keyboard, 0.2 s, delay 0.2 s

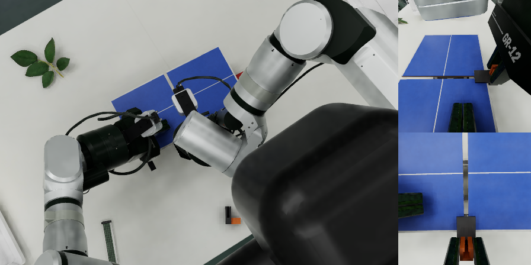R -1 1058 161, -12 97 23, 89 0 47, 14. L -83 1065 180, 75 52 40, 47 1 -89, 0. Camera 1167, 0 99 16, 100 0 0

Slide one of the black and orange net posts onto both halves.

R> x14 L> a1 f1
